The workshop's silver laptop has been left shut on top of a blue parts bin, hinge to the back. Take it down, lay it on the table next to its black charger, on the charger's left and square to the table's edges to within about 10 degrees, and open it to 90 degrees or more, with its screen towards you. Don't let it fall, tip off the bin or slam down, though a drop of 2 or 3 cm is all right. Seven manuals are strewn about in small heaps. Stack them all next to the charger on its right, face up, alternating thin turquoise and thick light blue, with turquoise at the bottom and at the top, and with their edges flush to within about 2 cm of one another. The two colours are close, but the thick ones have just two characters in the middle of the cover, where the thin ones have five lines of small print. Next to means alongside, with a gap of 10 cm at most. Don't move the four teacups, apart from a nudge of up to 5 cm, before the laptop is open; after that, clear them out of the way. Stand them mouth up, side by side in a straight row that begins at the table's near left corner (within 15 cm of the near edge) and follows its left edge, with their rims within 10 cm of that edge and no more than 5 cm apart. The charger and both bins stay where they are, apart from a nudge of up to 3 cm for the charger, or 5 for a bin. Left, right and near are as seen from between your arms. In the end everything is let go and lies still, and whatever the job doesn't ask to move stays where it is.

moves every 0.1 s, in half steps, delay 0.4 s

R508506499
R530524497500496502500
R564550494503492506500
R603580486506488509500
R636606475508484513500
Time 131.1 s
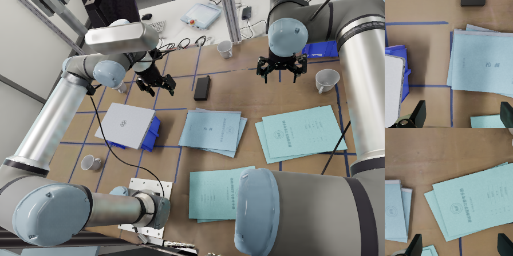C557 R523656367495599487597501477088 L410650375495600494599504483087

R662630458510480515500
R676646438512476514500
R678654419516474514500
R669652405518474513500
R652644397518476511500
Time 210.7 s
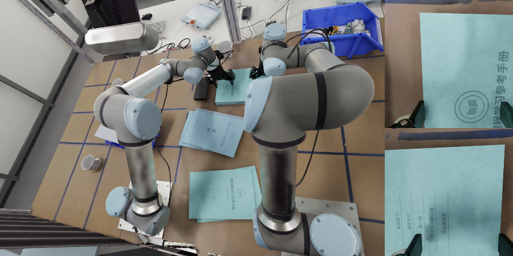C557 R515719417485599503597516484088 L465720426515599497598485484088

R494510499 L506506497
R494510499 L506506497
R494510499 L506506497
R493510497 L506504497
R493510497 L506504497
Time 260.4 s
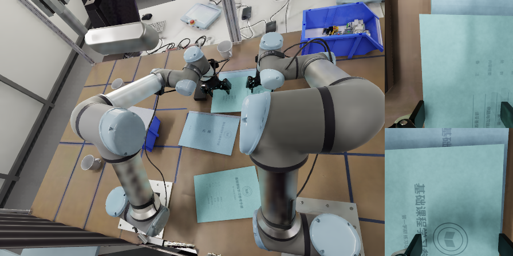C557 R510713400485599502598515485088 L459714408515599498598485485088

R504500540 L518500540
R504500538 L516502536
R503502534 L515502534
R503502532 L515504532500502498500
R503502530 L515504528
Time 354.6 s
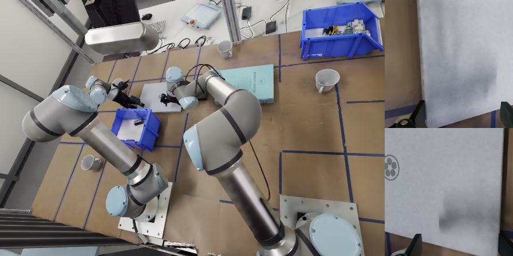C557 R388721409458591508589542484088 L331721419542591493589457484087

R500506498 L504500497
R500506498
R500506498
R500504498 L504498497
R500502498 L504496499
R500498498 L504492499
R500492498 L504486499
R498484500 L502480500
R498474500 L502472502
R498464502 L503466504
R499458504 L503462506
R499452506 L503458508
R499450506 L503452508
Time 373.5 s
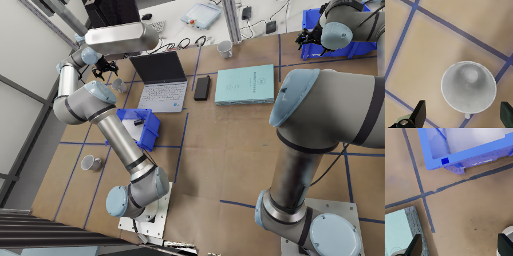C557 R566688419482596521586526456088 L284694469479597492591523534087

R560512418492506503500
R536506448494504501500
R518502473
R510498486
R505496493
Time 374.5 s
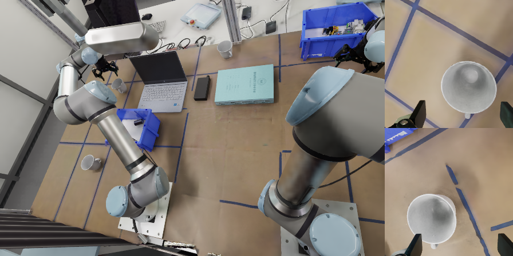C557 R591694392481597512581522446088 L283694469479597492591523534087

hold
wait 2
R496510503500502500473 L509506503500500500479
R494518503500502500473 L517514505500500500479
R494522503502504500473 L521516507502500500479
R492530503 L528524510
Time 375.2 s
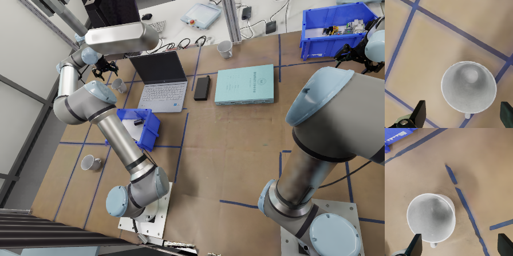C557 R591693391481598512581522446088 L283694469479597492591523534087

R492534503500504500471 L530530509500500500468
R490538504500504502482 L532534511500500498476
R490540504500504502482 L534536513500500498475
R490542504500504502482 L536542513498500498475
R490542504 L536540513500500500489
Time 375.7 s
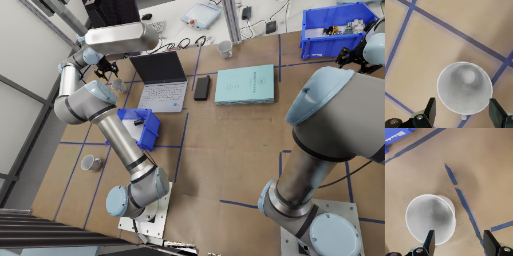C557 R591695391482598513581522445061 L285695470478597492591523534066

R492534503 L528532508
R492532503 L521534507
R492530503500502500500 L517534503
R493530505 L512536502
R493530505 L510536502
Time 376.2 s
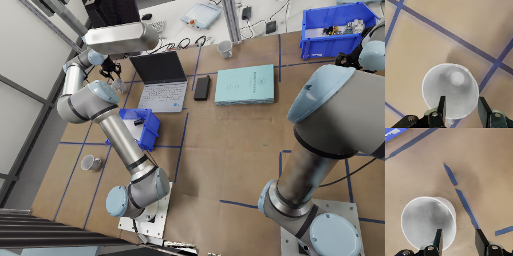C557 R590701392482597513579523444042 L290700472479597493591522534042

R493530505 L510536500
R492528503 L508534501
R494526503498502500500 L508532501
R494524503 L508530501
R494522503 L508528501
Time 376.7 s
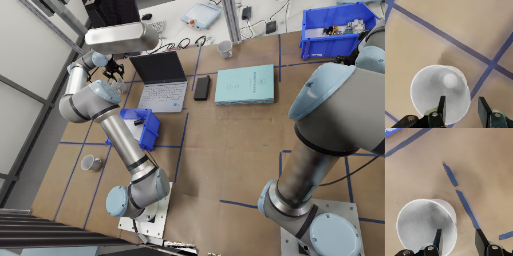C557 R589705392482597514579523443042 L292704473478597493591523534042

R496520503 L506526501
R496518501 L506524501
R496514501 L506520501
R496514501 L504518499
R496512501 L504518499
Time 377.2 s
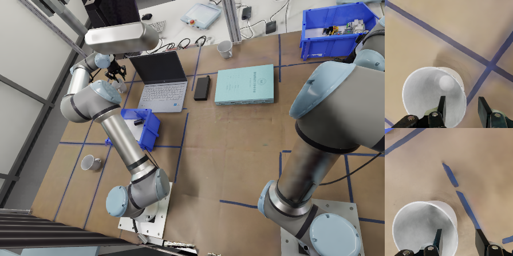C557 R588708393482597513579523443042 L293707473478597493591523534042

R496512501 L502518498
R498512502 L502516498
R498510502 L502516498
R498510502 L500516498
R498510500 L500516498
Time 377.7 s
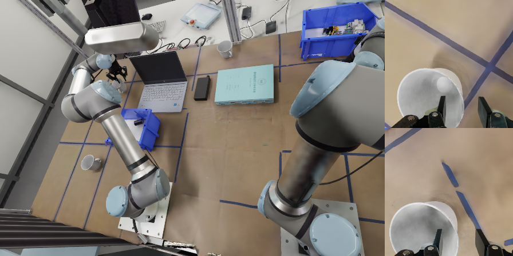C557 R588710393482597513579522442042 L293709473478597493591523534042

R498510500 L500516498
R498510500 L500516498
R498510500 L500516498
R496510501 L500516498
R496510503 L498516498
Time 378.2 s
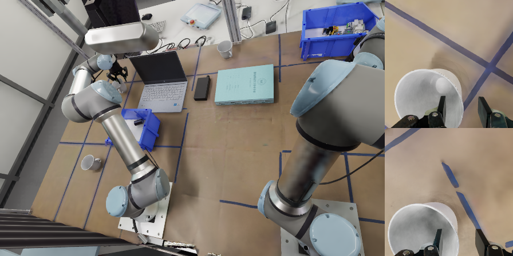C557 R588711393482597513579522442042 L293711473478597493591523534042

R496510503 L497516496
R498508502 L497514496
R498508500 L499512496
R498506500 L500510498
R498504500 L500508498
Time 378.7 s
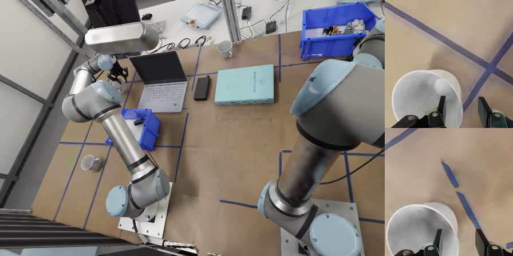C557 R588712393482597513579522442042 L293712473478597493591523534042

R498504500 L500508498
L500506498
hold
hold
hold
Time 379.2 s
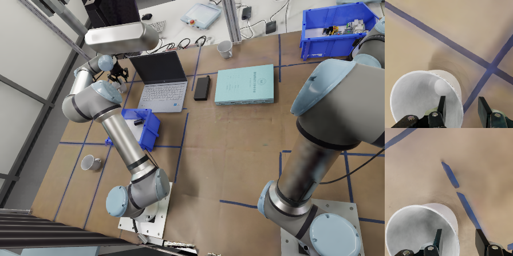C557 R587712393482597513579522442042 L293713473479597493591523534042

hold
hold
R502500500500500500460 L500498502500500500460
R502500500500500500460 L500498502500500500460
R502500500500500500460 L500498502500500500460
hold
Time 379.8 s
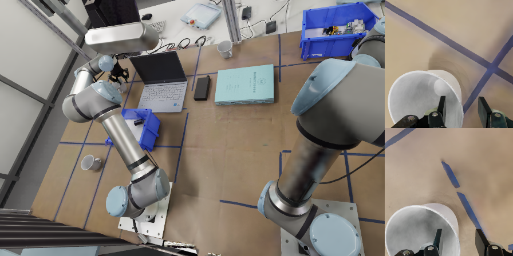C557 R587713393482597513578522442042 L293714473479597493591523534042

R500500500500500500474 L500498500500500500472
R500500500500500500490 L500498500500500500487
R502500500500500500494 L502500500500500498493
R502500500500500500494 L502500500500500498493
R502500500500500500494 L502500500500500500493
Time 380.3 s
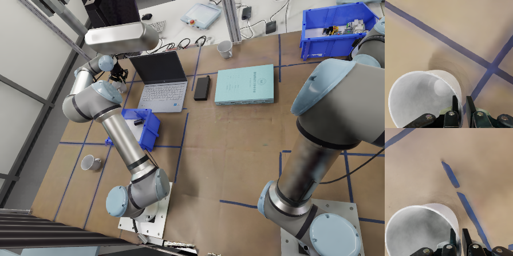C557 R587713393482597513578522442009 L293714473479597492591523534010

hold
hold
hold
hold
R500494500
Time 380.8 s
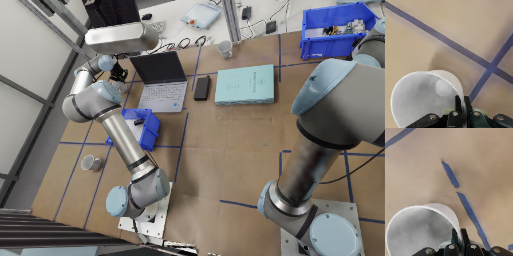C557 R587713393482597513579522442007 L293713473479597492591522534006

R500488500 L500498500
R500476500
R500464500 L500496500
R500454502 L500496500
R500448502 L500494500
R500450502 L500494500
R498450502 L500492500
R496448501 L500490500
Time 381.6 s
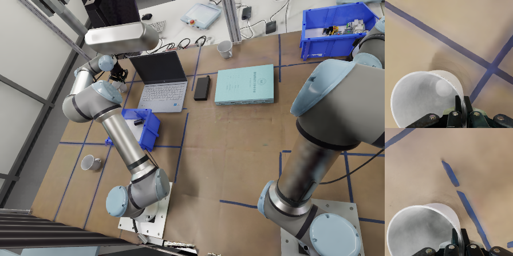C557 R587711393481597512578522442006 L293713473479597492591523534006

R494448501 L500488500
R494446501 L500486502
R492446499 L500484502
R492444499 L498482502
R492452501 L500484502
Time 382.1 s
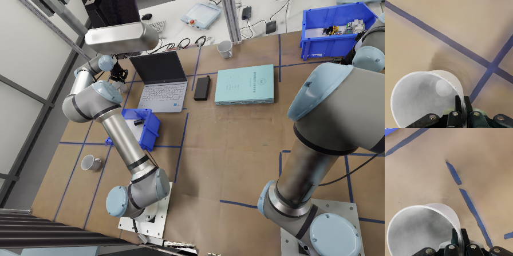C557 R587705393481597512578522442006 L293713473479597492591523534006

R492452499 L500482502
R490452500 L500482502
R490450500 L500480502
R488448500 L500480502
R488446500 L500478502
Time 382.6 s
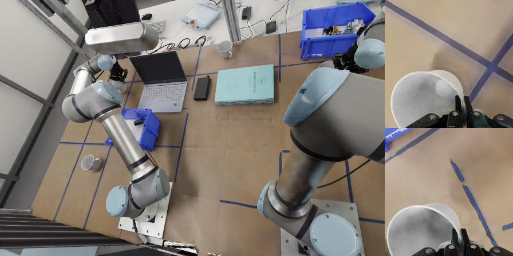C557 R586697393481597512578522442006 L293712473479597492591523534006

R488446500 L500478502
R488450500 L500480502
R488450498 L500480502
R488450498 L500478502
R488448498 L500478502
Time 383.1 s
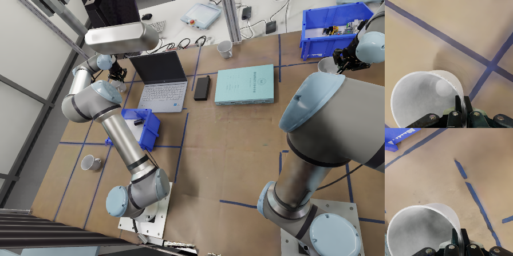C557 R585691392481597512578522442006 L293711473479597492591523534006

R488446498 L500476502
R488446498 L500476502
R488446498 L500476502
R488450500 L500478502
R488450500 L500480502
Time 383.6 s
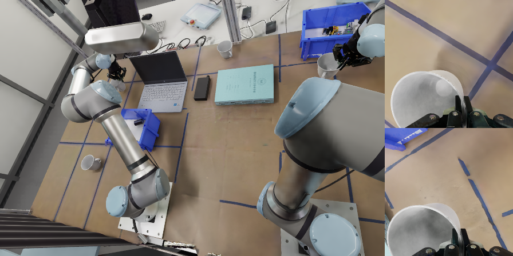C557 R583684392481597512578522442006 L293709473479597492591523534006

R488452500 L500480502
R488452500 L500482502
R490454498 L500482502
R490458500 L500484502
R492460499 L500486502
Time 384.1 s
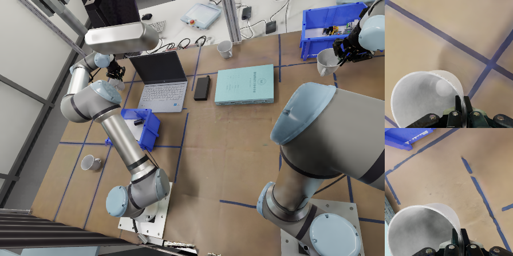C557 R581677391481597512578522442006 L293706473479597492591523534006

R492464499 L500486502
R492466499 L500486502
R492470499 L500488502
R492472499 L500490500
R494474499 L500490500
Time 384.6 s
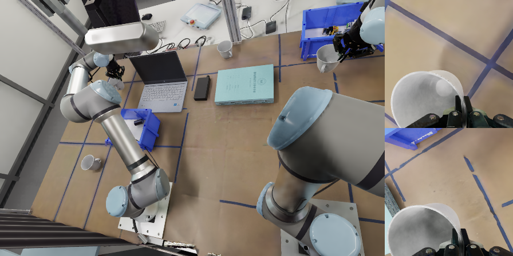C557 R580671391481597512578522442006 L293705473479597492591523534006

R494476501 L500492500
R494478501 L500494500
R494480501 L500494500
R494482501 L500496502
R496482501 L500496502
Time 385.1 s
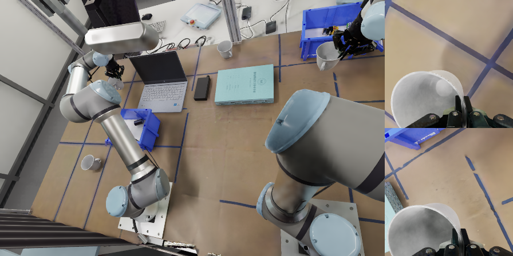C557 R579668391481597512578522442006 L293704473479597492591523534006

R496484501
R496484501
R496484501 L500500500
R496486501
R496486501 L500500500
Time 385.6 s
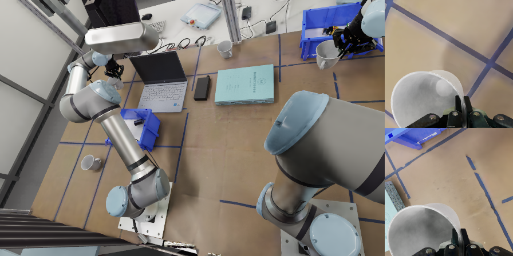C557 R579665391481597512578522442006 L293703473479597492591523534006

R496486501
R496486501
R496486501
R496486501 L500500500
R496486501
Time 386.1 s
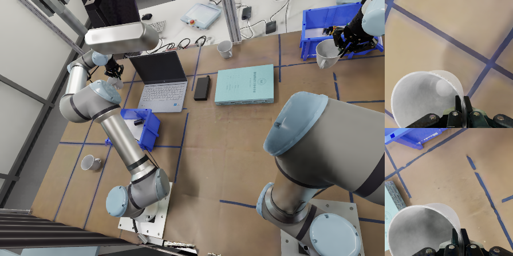C557 R578664390481597512578522442006 L293702473479597492591523534006

R496486501
R498488500
R498490500
R498492500
R498492502
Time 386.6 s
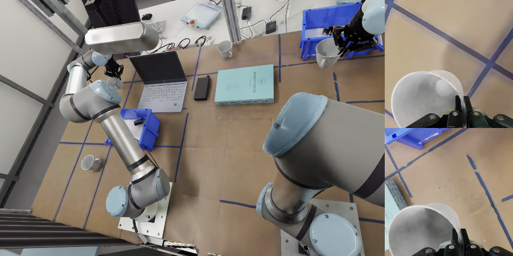C557 R578663390481597512578522442006 L293702473479597492591523534006

R498494502
R498494502
R498496500
hold
hold
hold
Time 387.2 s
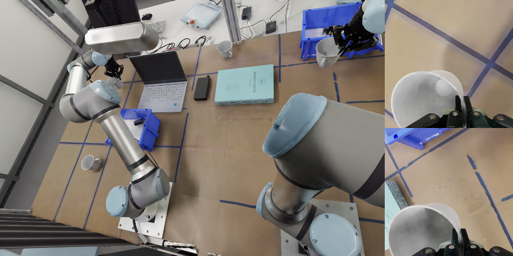C557 R578662390481597513578522442006 L293702473479597492591523534006

L495500497
L480500491500502498493
L457502483499504496493
L426502469497506496493
L394502454499508494493
L362500437499512494493
L335502419499514492493
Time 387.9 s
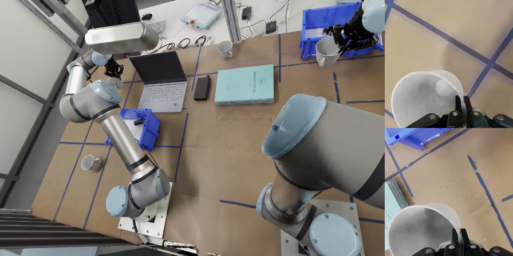C557 R578661390482597513579522442006 L292702473479597492591523534006

L312502398499518492493
L291504379500520490493
L275504357500522490493
L326502384501518492493
L319502366501520494493
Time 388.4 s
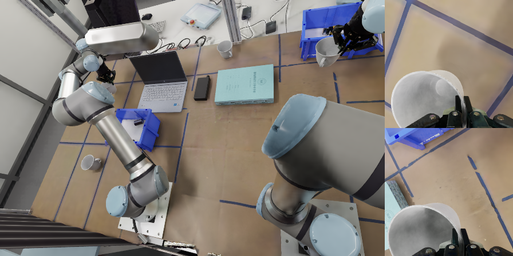C557 R578662390482597513578522442006 L276704465482598492594520529006

L312502347503522493493
L291504316503524493493
L332502348503520495493
L327504325503522495493
L323504303505524495493
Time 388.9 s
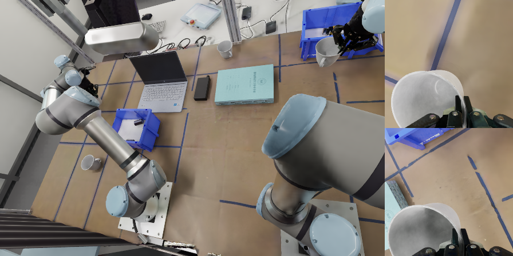C557 R578662390482597513578522442006 L246705447486599494597515519006

L361502338504520497493
L352502309506522497493
L351502285506524499493
L381500324504520499493
L377500295504522501493
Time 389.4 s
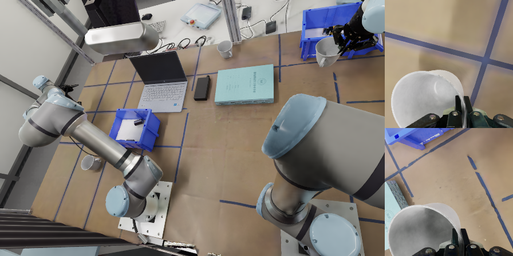C557 R578662390482597513578522442006 L219706421488599497599512507006

L377502272504526501493
L404500315504520501493
L404500288505522503493
L409500271505524505493
L413502244505528507493
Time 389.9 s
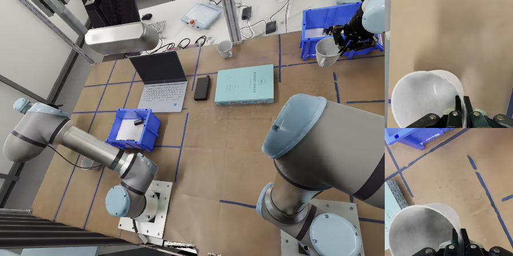C557 R578662390482597513578522442006 L198707393489599500599511496006

L433500294503522506493
L442500284503522508493
L451500281503522508493
L459500267504524510493
L468500260502524510493
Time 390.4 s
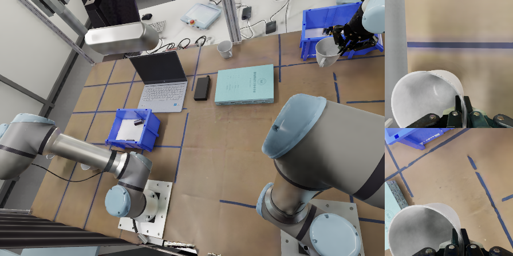C557 R578662390482597513578522442006 L183707360488599504598513484006

L477498267502524510493
L488498283500522510493
L496498304500520510493
L502498330500518510493
L506498357499516508493
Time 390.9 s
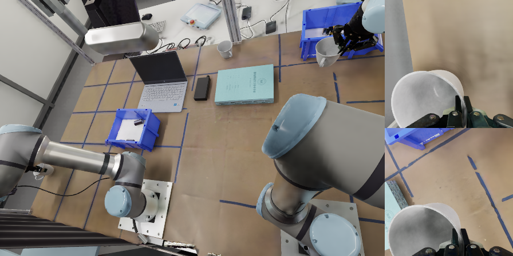C557 R578662390482597513578522442006 L175708326485599508595517472006

L507498388499512506493
L505498418499508504493
L504496449499506504493
L503496469
L501496484
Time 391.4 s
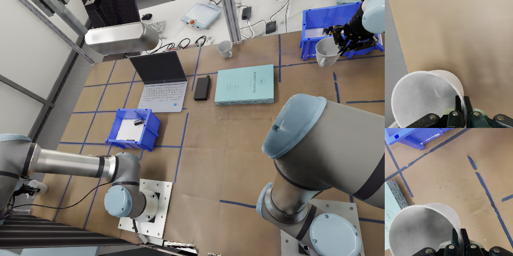C557 R578662390482597513578522442006 L175708298481598509590521462006

L501496492
L501496496
L502496498
hold
R490504504
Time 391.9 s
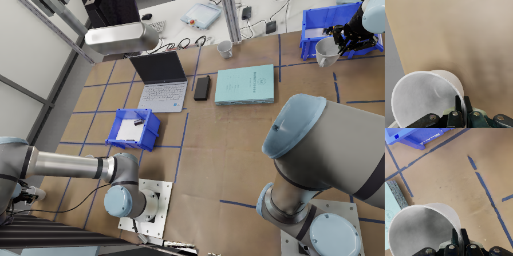C557 R578662390482597513578522442006 L175708290480597509589522459006

R465514510500502500495
R422532518498504498495
R371554526498506498495
R316574529495508497495
R267592523495512497495
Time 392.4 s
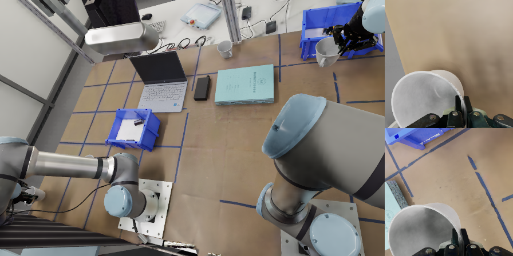C557 R578662390482597513578522442006 L175708289479597509588523459006

R306576514497510496495
R275586501497510496495
R246594481499512496495
R292576480499510496495
R258586457499512496495
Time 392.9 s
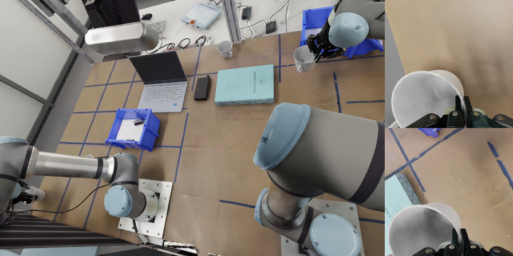C557 R557670394483598512577521439006 L175708289479597509588523459006

R236594432500514498495
R288574438500510498495
R266582413502512500495
R260584388502512500495
R309568405502510500495
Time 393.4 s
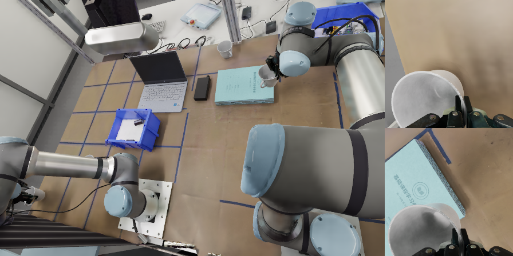C557 R523683393486598512573519435006 L175708289479597509588523459006

R303570381504512501495
R309570366505512503495
R313568353505512503495
R329564351505512503495
R359552364503510504495
